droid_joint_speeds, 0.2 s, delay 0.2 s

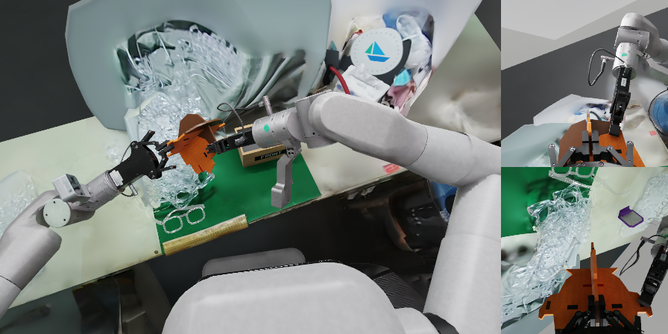R joints 77 40 -69 -111 -33 -36 43, 393 59 298, 22 72 -66, -49 67 56, 4. L joints -45 79 72 -104 -72 -47 -39, 393 153 331, 33 -90 29, -87 -41 -27, 4. Camera 119 20 844, 37 -5 -93, -15 -99 0

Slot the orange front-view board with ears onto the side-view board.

[0.00, 0.00, 0.00, 0.00, 0.00, 0.00, 0.00, 1.00, 0.02, 0.00, 0.01, 0.04, -0.02, -0.04, -0.04, 1.00]
